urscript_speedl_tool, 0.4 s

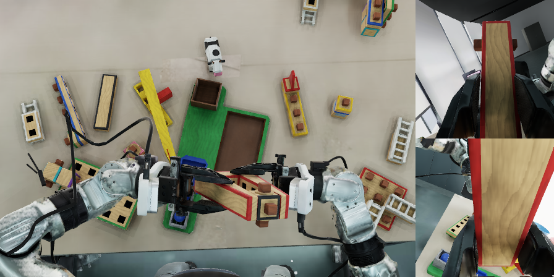R 45 702 150, -99 -11 0, 5 -42 91, 32. L 22 625 117, 91 -36 -22, -6 41 -91, 31. Camera 928, 0 95 31, 100 0 0

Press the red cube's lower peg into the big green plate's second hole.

speedl(in_tool([0.000, 0.001, 0.002, -0.01, 0.00, 0.00]), a=5) # right
rq_move(255) # right
speedl(in_tool([0.001, -0.001, 0.000, 0.02, 0.00, 0.00]), a=5) # left
rq_move(95) # left
